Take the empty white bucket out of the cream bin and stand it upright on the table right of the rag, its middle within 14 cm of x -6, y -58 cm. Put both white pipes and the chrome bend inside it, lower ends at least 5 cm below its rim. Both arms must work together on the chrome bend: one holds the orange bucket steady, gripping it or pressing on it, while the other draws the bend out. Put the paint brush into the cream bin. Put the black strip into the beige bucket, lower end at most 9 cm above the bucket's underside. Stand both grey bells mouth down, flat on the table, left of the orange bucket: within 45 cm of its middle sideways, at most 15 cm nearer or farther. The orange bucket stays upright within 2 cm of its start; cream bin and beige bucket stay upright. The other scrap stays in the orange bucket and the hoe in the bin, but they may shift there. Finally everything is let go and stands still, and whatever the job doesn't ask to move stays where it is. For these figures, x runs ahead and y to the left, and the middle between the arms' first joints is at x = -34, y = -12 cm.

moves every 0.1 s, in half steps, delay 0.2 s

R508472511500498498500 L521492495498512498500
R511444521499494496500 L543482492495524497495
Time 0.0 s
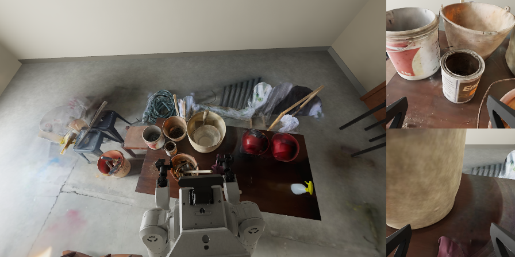C562 R561816354496536593600499504089e563806195 L436818346494537593600500506089e453806188

R518400538499488494500 L568470484491540493485
R522374551501484490500 L584460480491550493487
R514378557500480484496 L594456476491554493485
R502396554499476482500 L590458477491554495490
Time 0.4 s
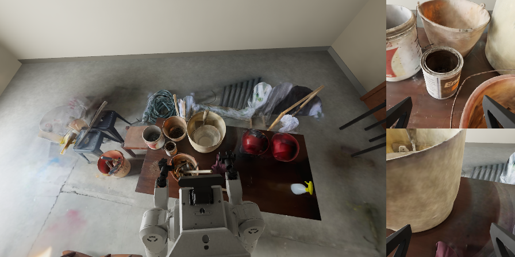C562 R564806358493539592600497509089e569808202 L446816344514541590599495487076e446805188

R491424548497474482495 L590456479491554493484
R488442542495476482500 L588452483491554493490
R485460535495478482500 L588454483491554493484
R480472531495478482500e597474571 L590454483493554495490
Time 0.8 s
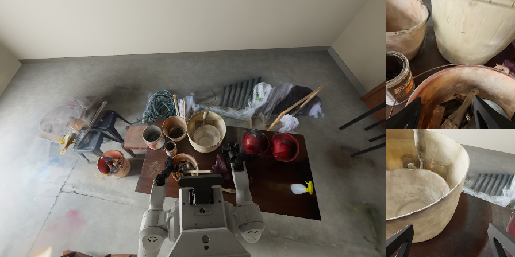C562 R565788368483542589596487524084e586811221 L465809339549545575587485452055e428805192

R483484525496480484500e587472558 L587470483493552495489e405494595
R485490520496482486500 L584486482491552493495e412490602
R486494518496484486494 L572510483491548495495
R484496514496486488494 L559522491494542499500
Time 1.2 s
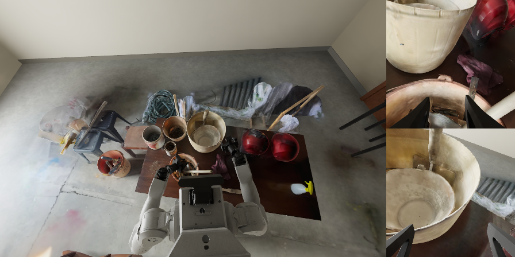C562 R561783373475547585590479538083e601807234 L485801334576544548562476425038e413805207

R482500515496484488495 L544520496496530499500
R484498516496484486500 L528516498498520498500
R483498519496482484500e579448557 L508508503500510500500e474490528
R481498519494480485500 Le472488516
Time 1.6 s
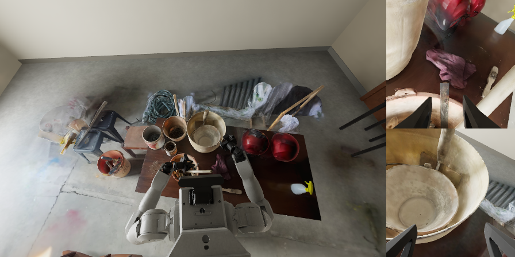C562 R557783376470551581584474548076e611802243 L498805331587543524539470413034e404804222

R485496524495480482500
R483496525495480482500 L496498503
R479496523496480484494
R481494523498480484494
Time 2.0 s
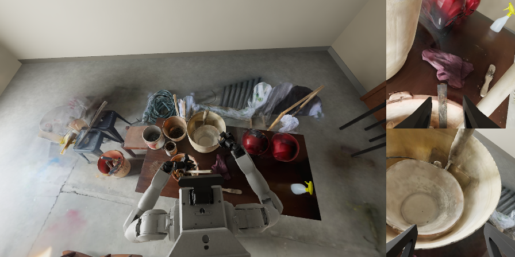C562 R552783380464557574574469560076e624793254 L499806330588543521536469412034e401803225

R485494524498482484495e541444563 Le479488507
R485492524498482484500e539442561 Le475486508
R487492522498482484500
R487488524498484486500
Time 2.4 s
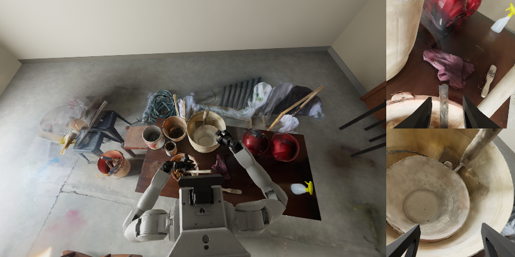C562 R547785383460564566561465571069e631785265 L499806331588543521536469412034e400803225

R485492524498484486500
R485492522498484486500
R485492524498482486494 Le479488507
R485490524498482486494e510452555 Le475486508
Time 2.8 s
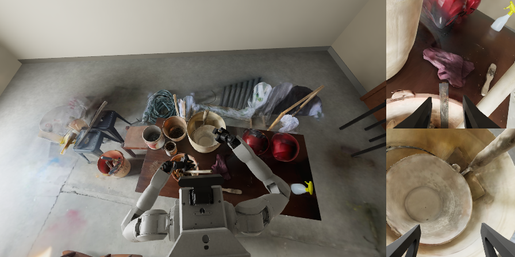C562 R543785387458570559549463579068e634776276 L498806331587544521536470412034e398801226

R486490526498484486495e506452556 L496500499
R486490526498482486500 L494500503
R484488529498480486500
R482490529498480484500
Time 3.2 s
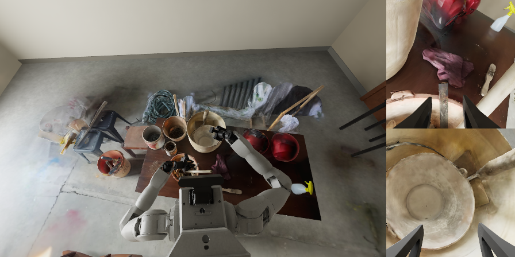C562 R539785390458575551535462586061e635769286 L498806331588543521536470412034e396800227

R478490527498480484495 Le479486509
R474490528496478484495 Le475484510
R468490531496476484495 L496498501
R468490533495476482500 L497498505
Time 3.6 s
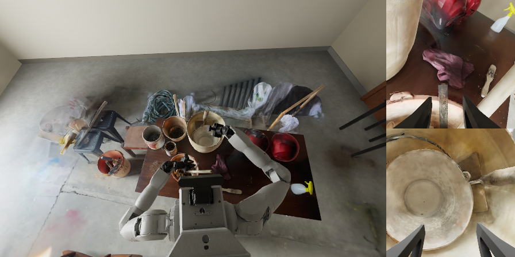C562 R535786394460582542517462591057e632762297 L499806330588543521536469412034e395800228

R467490535495474482500
R463490536495470480500
R459490540495468479493 Le479486509
R453490541493466477493 Le477484509
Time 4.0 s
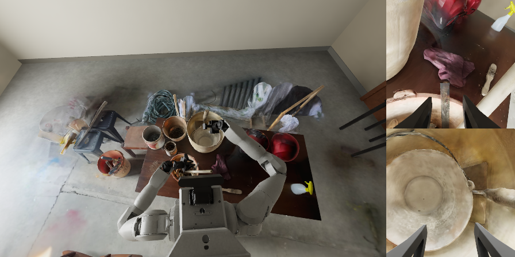C562 R530786399464588530495466594054e625756309 L498806331587544521537470412034e393798229

R448488544492462475492
R446490546492460473500 L496500503
R446490546492460475494
R446490544492462475500
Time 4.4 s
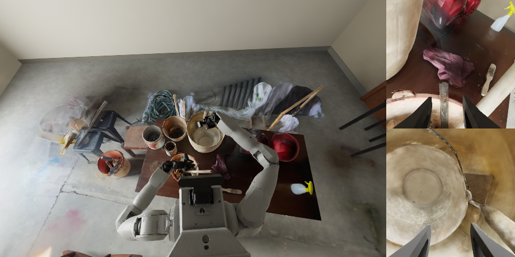C562 R522787407475596515467476591044e613749323 L498806331587544521536470412034e391797230

R449496540492464475494 Le481486509
R451500537493466477500 Le479484511
R456530531493470481500e417468538 L496498501
R463558526495476482500e423480527 L497498505
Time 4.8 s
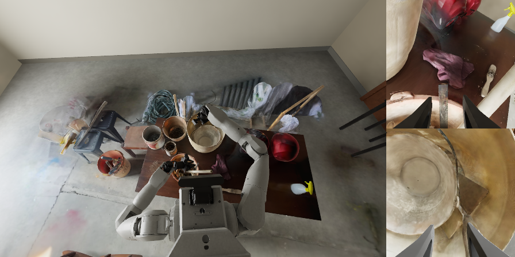C562 R514786415489599504441490580036e595742335 L499806330588543521536469412034e390796230

R480582513496486488500
R491600505497494494500
R503590495 Le483488509
R511578490 Le481486509
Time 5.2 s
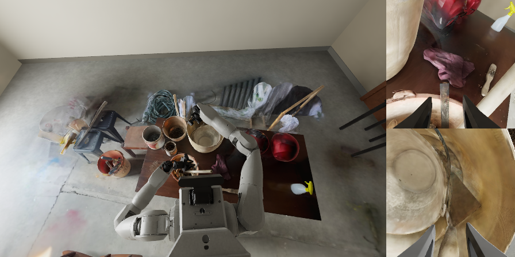C562 R506796420498600502429498570035e581739339 L498806331588543521536470412034e388795231

R505540493
R504516497
hold
hold
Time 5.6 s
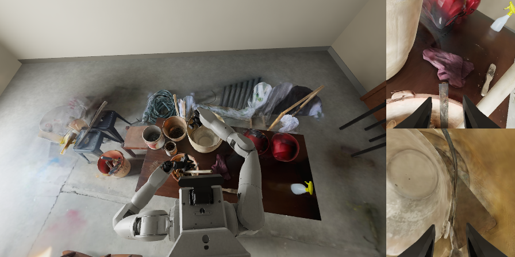C562 R508809419500600499429501571035e580745338 L498806331588543521536470412034e386794232

hold
hold
hold
R502528500 L517518504502496500500
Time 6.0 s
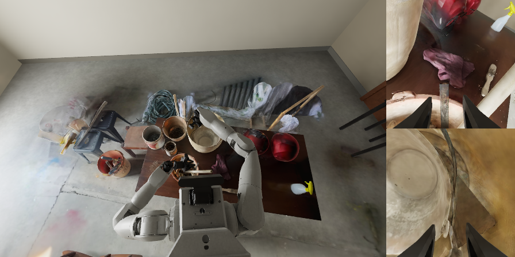C562 R508809419500600499429500571035e579745338 L498806331588543521536470412034e387794233

R504556501498500502500 L531536508504492499500
R506572497 L541542506502494500500
R509582491 L543538506500496498500
R505572489 L534530509
R499554492 L528524512
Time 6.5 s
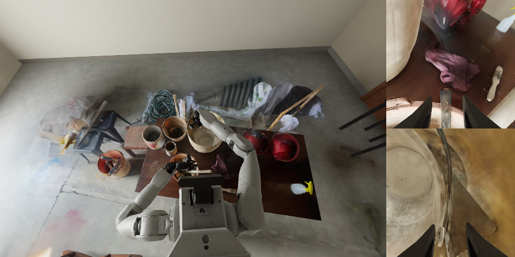C562 R508816421498600500429498570035e578747338 L504812332587543525540471413034e391797232

R499530494498500500466 L516510510502500500466
R499514496498500500466 L507502507502498500466
R502504500500500500480 L500500502500498500481
R499504504503500504492 L500500500500500500487
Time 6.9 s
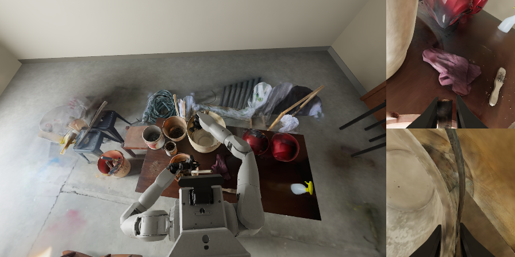C562 R509825419499600498429501570015e576751336 L509816333587543525540471413017e395800233

R497504505503500504492 L500500502500500500487
R499504504502500502492 L500500500500500500487
R497502505 L507482509
R497502505 L515462518
R498478502 L520444527
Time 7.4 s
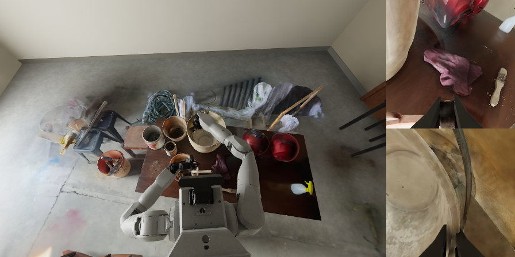C562 R509825419500600498429502570009e576751336 L508816333586543526540471413014e395800234

R498454500 L525430533505500495490e509504549
R497424494 L525430533e508500553
R504394497 L521434531
R506364501502502500495 L518434528504500497490
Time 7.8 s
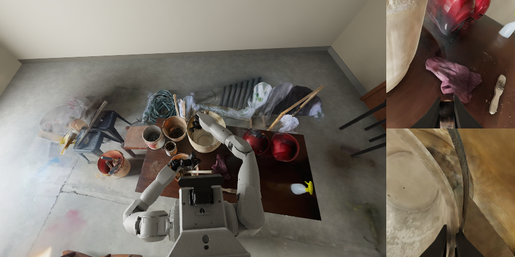C562 R508823417499600498428500569007e578750336 L512807338586543526541471413014e398801239

R507346495 L520428523507500495490
R515336490497502494500 L514410516513500490490e495492537
R513334494 L509392509518502485490e485486535
R509336495e521406517 L505390503520502485490
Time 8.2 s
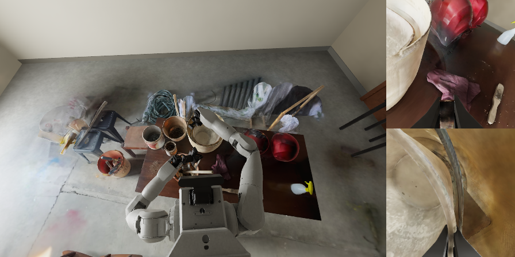C562 R507801416497600500428498569005e583742338 L515795343587540528541473413014e400802247

R509338491e517398518 L499402504519500489490
R511334492 L504430499513500492490
R513328494 L506448499509502493490e485486522
R510352497 L504472499505500495490e479482519
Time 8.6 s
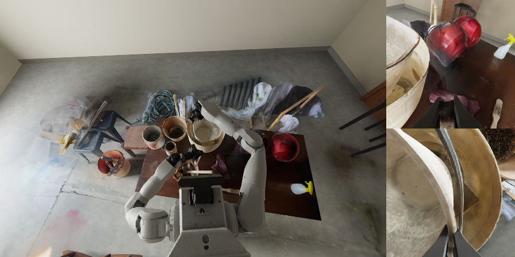C562 R507775415497600499428498569005e587728341 L515776344590530532539480410014e399800252

R509378491e505408505 L498488500
R510414486495502495496e506416501 L496498501
R511422490497502494496e504422499
R511438494 Le485488510
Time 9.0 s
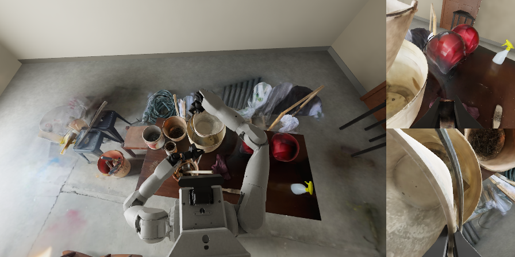C562 R507753415496600500428497569005e588715342 L516771344591526533538482409014e396798255

R512456496 Le485488510
R511480492
R512492488493502495496 L498496502
R512490488493502497496
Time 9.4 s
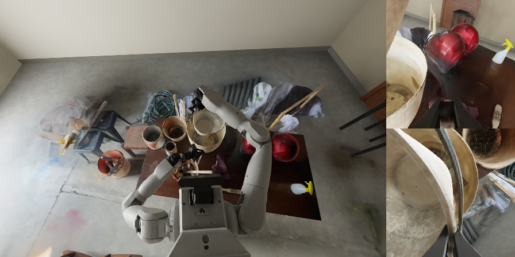C562 R507745415497600502428496569005e588707342 L516771344591526533538482409014e395797255

R507490493
R504492499
R502494498
R502496498
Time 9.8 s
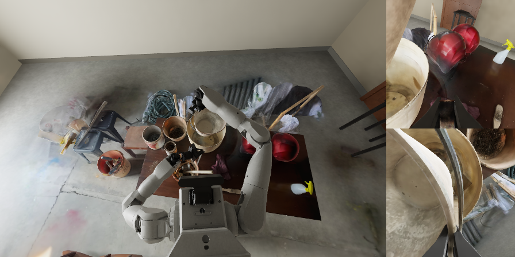C562 R508745414498600499428499570005e588707342 L516771344591526533538482409014e395797255

hold
R500496500
R500496500
hold
hold
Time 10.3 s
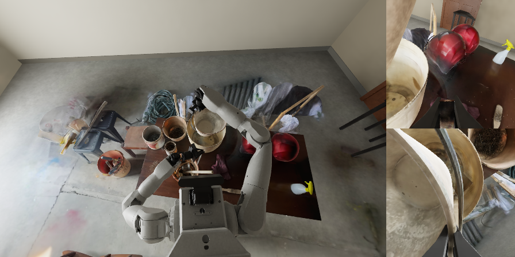C562 R508745414498600499429499570005e588707342 L516771344591526533538482409014e395797255

hold
hold
R522496483499500496496 L475488508
R543492463497500494496 L452474515500502502490
R577486442495500493496 L419460540503502506490
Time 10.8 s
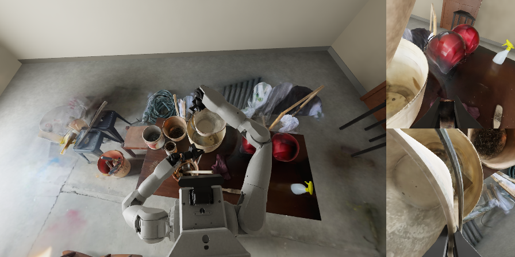C562 R509744414498600499428499570005e590706342 L516770344591526533538482409014e394796256

R596482436495502493496e597452458 L400456561505500507490
R607484430495502491496e606444448 L405460583505500507490e434428546
R608476426497502490496e605450442 L416476601505500509490e448430558
R610480421497502492496 L435484607503502510490
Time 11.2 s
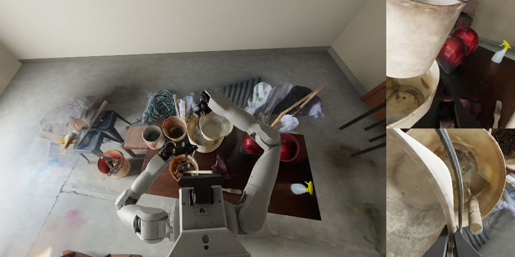C562 R521743402503600495428506569005e602703337 L502762351591526531536484408014e386789260

R608496422495502493496 L444484613505500509490
R604524424495502493496 L455486608507500507490
R598536425495502493496 L460490603507502505490
R589546430495502495496 L462492602505502505490
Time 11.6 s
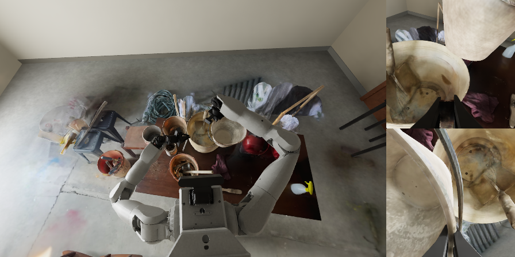C562 R541741387509599493429511569005e621697325 L489760371590531531536488407014e380779271

R585554433495500495496 L461488605505502507490
R584570435 L460492611507500507490
R582588436495502497496 L462496613507500505490
R578608436493502497496e561572431 L467518610505502505490
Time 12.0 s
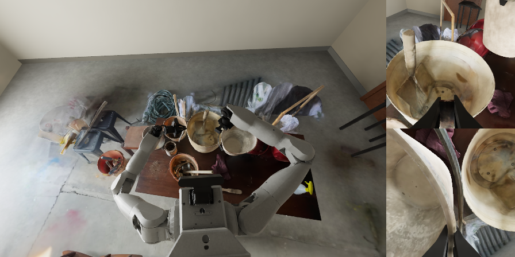C562 R557749374512599490430515569005e636700313 L482760390590534529533492406014e383773284

R574616437493500497496e553580432 L475536607505502505490
R572630437e550580426 L488564599503500506490
R575648429493498497496e549576420 L497584589503500504490
R580652426492500497496e546570416 L512606569
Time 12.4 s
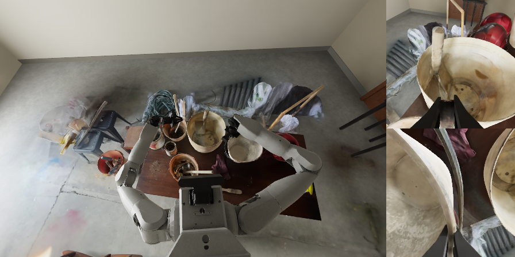C562 R570765365513599490431516570005e646709301 L475765411588536530533497406014e389769296

R580648426493502497496e541562417 L522618553500502502490
R573640431e535554420 L526630541
R571638431e531548423 L530632536e581534527
R572638427493500497496e526542428 L527616534e580528525
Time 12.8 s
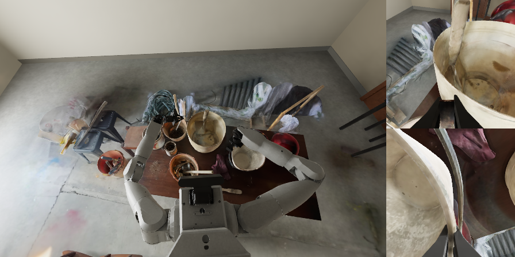C562 R581787356514599490431517570005e653720289 L476786425588537530532500405014e400771304

R574640427493500497496e522538430 L528604528
R569636429493500497496e519534439 L520584515498502500490
R563628432492500497496e515530447 L514564510
R549612446493500497496e507528465 L509542507
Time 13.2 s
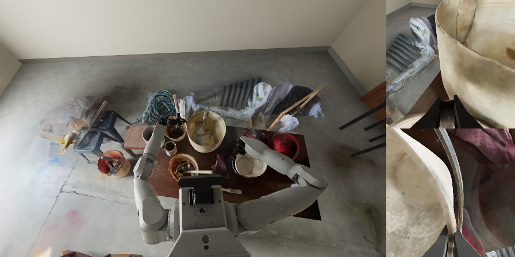C562 R591806348514599490431517570005e657726279 L480809430588538530532499405014e413776308

R534594459493500497496 L503532508
R518570469493498497496 L500520502
R506548483 L504508499
R499528494
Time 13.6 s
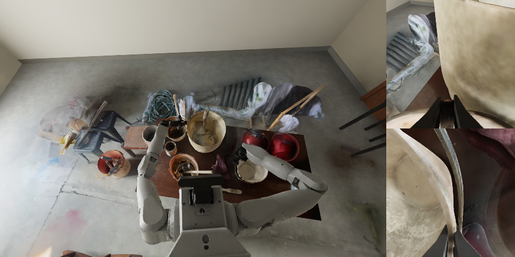C562 R599824341515598488432519570005e658730273 L482818432588538529532500405014e419776310

R497516492e497514496
R502508488
R504512483
R507516477494500499496
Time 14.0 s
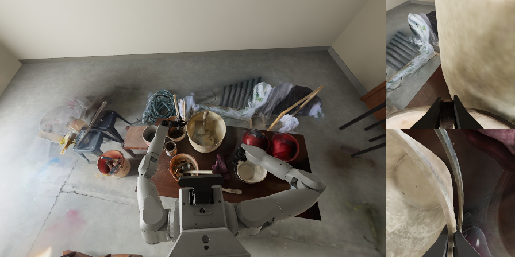C562 R598827343514598489431518570005e658732274 L482819432588538529532499405014e420776310

R506510483
R503506492
R501504496
R501502496
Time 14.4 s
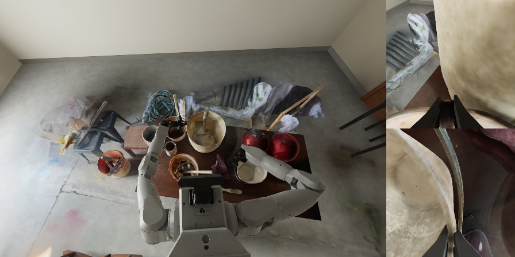C562 R598828341515598487431520570005e658733273 L482819432588538529531499405014e420776310

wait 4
R500502498500500500528 L500500500500500500515
R500502498500500500528 L500498500500500500515
R496502503502500502522 L500500500500500500514
R494502503502498502505
R496502503
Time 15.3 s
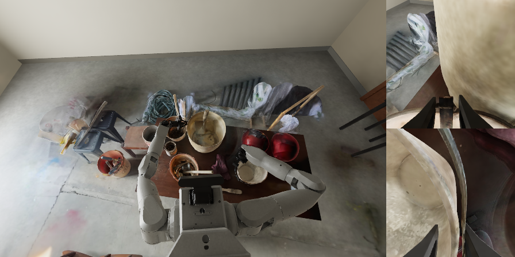C562 R599828340516598486431521570030e658733273 L482819432588538529531500405026e420776310

R496502503
hold
L495472497
L493442495
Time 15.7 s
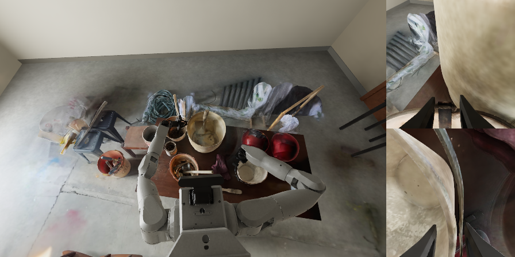C562 R599828340515598487431520569032e658733273 L482818432588538529531500405028e419776310

R494474503 L464438477503500504500
R489448506498500502500 L427456460503498506500
R466430501498500514500 L406488437501498510507
R454422501500502526500 L405522419498500514507
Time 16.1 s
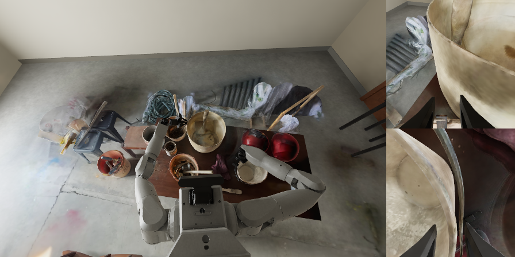C562 R598826339515598486431521569032e658732273 L482807429588538527529502404028e413776307

R437436483496502539505 L433526403498502516508
R427452472492502546505 L457516399498502516505
R424462467493502548506 L478502392500504516506e427508414
R424462465493502548500 L484500389502504516505e433504413
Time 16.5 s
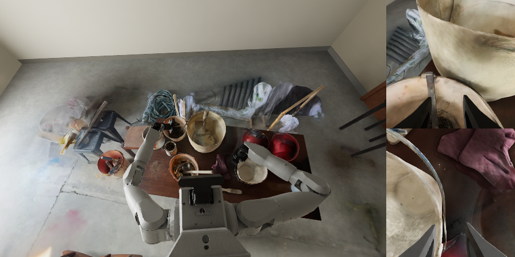C562 R587813338494598483428507569035e660728270 L467807414585545528529504404036e395776294

R424460465491502550505 L487504381503504518507
R424462465491502550500 L484510373501504520505
R424464465491502548505 L480506374501504520507
R422462463491500548500 L480504374501504520505
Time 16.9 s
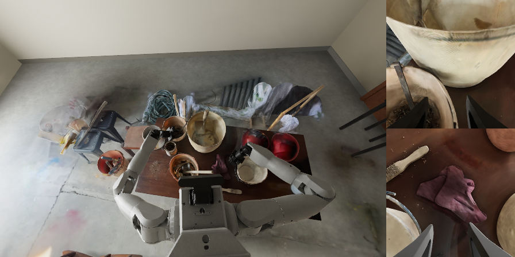C562 R570805331459589478430485570040e661726265 L466804393580553527525510404043e381776278

R422462463491500550505 L480500376501504520507
R422462463491500550500 L480500376501504520505
R424466461491502548505 L487506369501504520508e445454415
R421466459491500548500 L492512364501506522506e449452416
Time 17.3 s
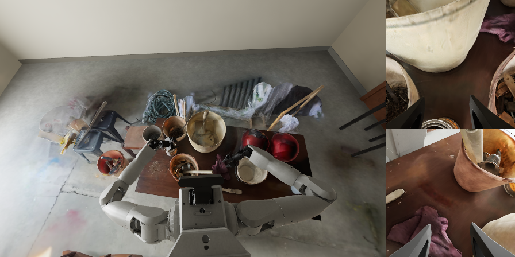C562 R553796325431567474439465571045e662726264 L464804369574563525521514403051e368769262

R430470464492500544505e492530503 L516536358501506520506
R435472469491498538500e491536507 L535556351499506518500
R446478474493500533500e493532505 L546570382498504514500
R451484471490500530500e493528505 L552570410497504510500
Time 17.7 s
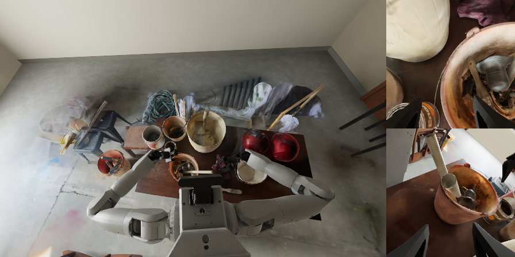C562 R541790319414544472452452573050e661729264 L465805345565572525516520403058e360762249

R472498476492498513500 L541552448
R493502491 L534532469500500502500
L515514490
R501498504 L505506495
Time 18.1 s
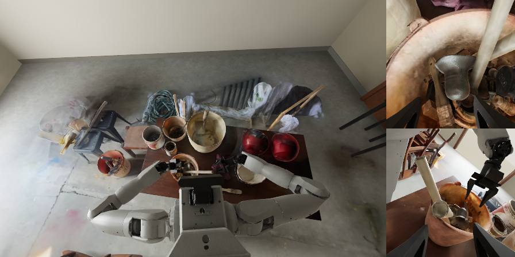C562 R533788315409529470459449576051e660733265 L473818329561576523513519403059e361764243

hold
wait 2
R491514491503500506500
R483532480504500514500
R468534476501500510500
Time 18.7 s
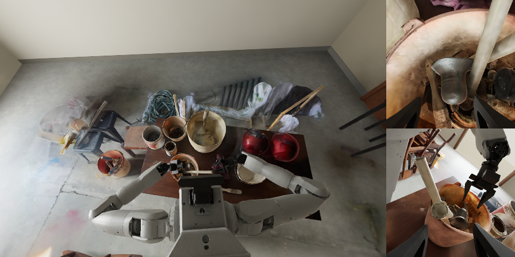C562 R533788315409529471459448575051e660734265 L474819328560576523513520403059e361765243

R455534470
R452516479
R457508484
R476506489500498500460
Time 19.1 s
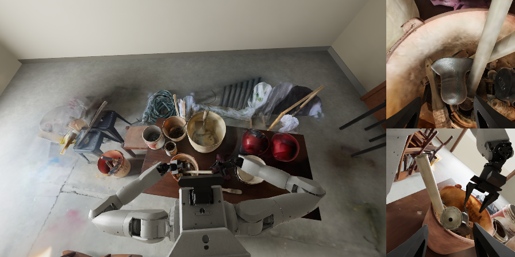C562 R528793311407525471462445575051e659738266 L474820328560576523513520403059e361765243

R489504494500498500460
R497502496498500500463
R500504498498500500480
R500504498500500500480
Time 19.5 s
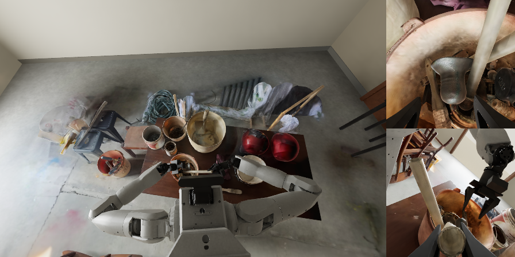C562 R523793310407524471462444574022e657741269 L474820328560576524513520403059e361765243

R500502498500500500480
R515486494
R531468491
R545454489
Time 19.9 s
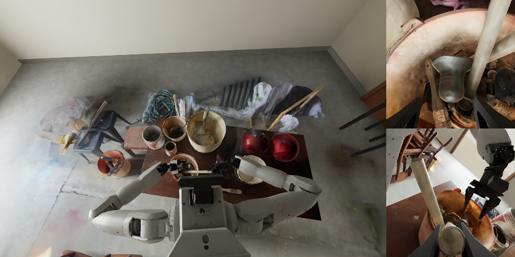C562 R523793310408524471462445574022e658740268 L474820328560576524513520403059e361765243

R549450491
R548446493501500496490
R546442493
R549428493501500496490
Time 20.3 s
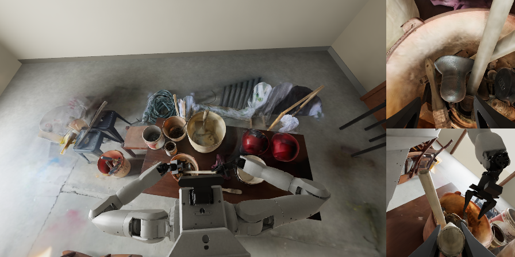C562 R531786308408524471462446575021e661732262 L474820328560576524513520403059e361765243

R553418492501500494490
R553406492501500492490
R553404492501502492490
R549408493501502492490
